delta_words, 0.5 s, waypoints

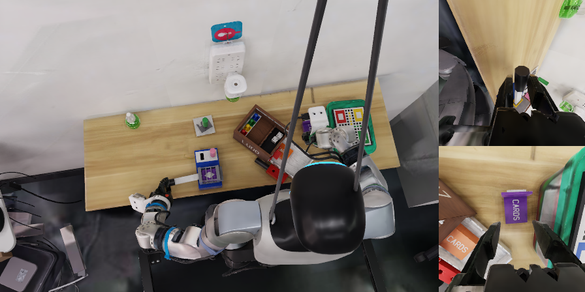R 296 1175 366, 1 93 36, 99 -7 15, 51. L -158 1170 209, 9 67 74, -15 -72 68, 20. Camera 1220, 0 96 27, 100 0 0

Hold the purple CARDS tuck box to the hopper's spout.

R left 1 tipaway 0 L left 3 near 1 tipaway 0 close 20
